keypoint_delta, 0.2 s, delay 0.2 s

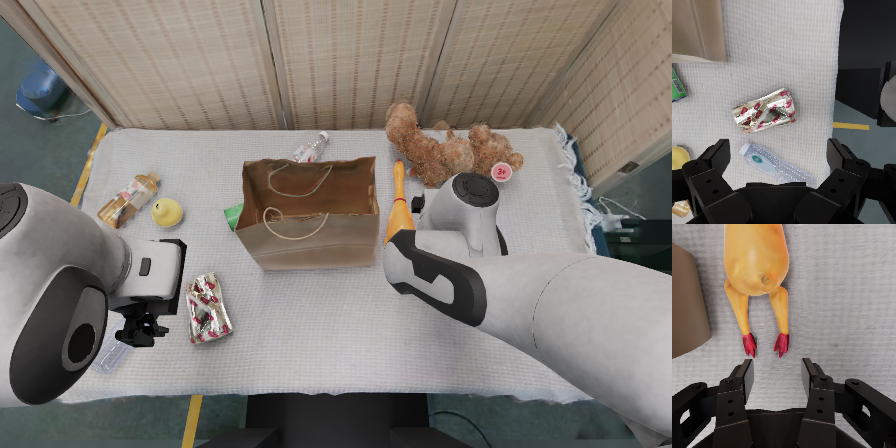R 185 796 251, -6 100 -2, 100 6 -6, 42. L -274 577 114, 0 100 0, 2 0 -100, 85. Camera 892, 0 92 39, 100 0 0

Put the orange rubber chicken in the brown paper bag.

R496507509493499504502501506
